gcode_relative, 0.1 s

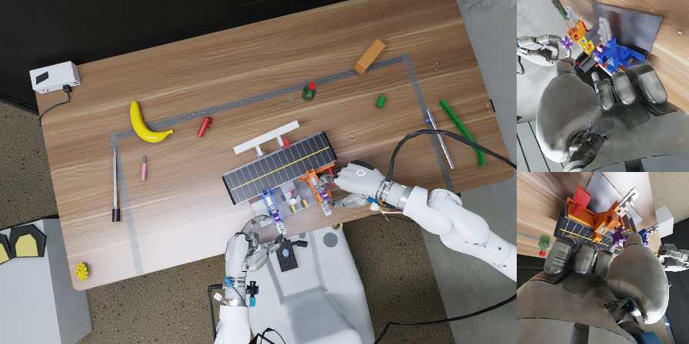R 390 -96 179, -12 36 -92, -98 -21 5, 27, tips -62 -146 229, -59 -181 229, -28 -145 132, -7 -147 129, 13 -153 122. L 342 69 182, 18 -89 -41, 90 32 -29, 46, tips -71 140 219, -72 197 221, -33 152 123, -12 154 120, 8 159 113. Camera 404 98 1133, 10 -3 -99, -28 -96 0

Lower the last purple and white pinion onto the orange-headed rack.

T1 G91 G1 X0.3 Y0.1 Z-2.3 A0.1 B0.2 C0.0 S0.0
T2 G91 G1 X0.0 Y0.0 Z0.0 A0.0 B0.0 C0.0 S47.8
